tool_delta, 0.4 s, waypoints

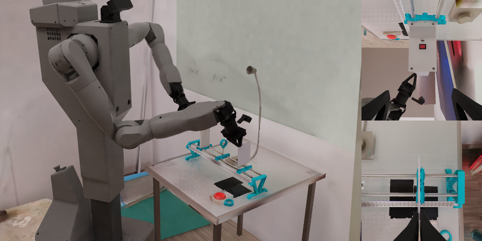R 266 723 1655, 40 88 27, 57 -1 -82, 2. L 72 718 1997, 49 51 -71, 82 0 57, 72. Camera 950, 0 34 94, 100 0 0

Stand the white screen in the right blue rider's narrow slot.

R497499505500501500499 L500500500500500500502
